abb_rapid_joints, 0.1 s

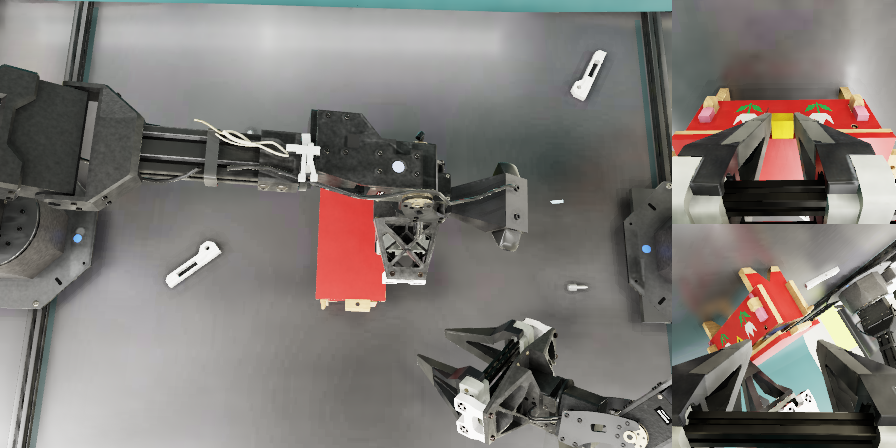R joints 45 2 39 -72 52 -24, -146 -99 125, 31 75 -58, -59 64 50, 50. L joints 0 33 -24 0 81 0, -1 -46 109, 0 0 -100, -100 0 0, 16. Camera -173 14 812, 25 2 -97, 3 -100 -1
T_ROB_R: MoveAbsJ [45.3,2.1,39.0,-72.4,52.3,-24.0], vmax, fine, tool0;
T_ROB_R: g_MoveTo 49.5;
T_ROB_L: MoveAbsJ [-0.3,33.2,-24.4,0.0,81.0,0.0], vmax, fine, tool0;
T_ROB_L: g_MoveTo 15.7;

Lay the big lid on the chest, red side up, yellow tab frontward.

T_ROB_R: g_MoveTo 50.4;
T_ROB_L: MoveAbsJ [-0.3,33.5,-23.7,0.0,80.4,-0.1], vmax, fine, tool0;
T_ROB_L: g_MoveTo 0.0;
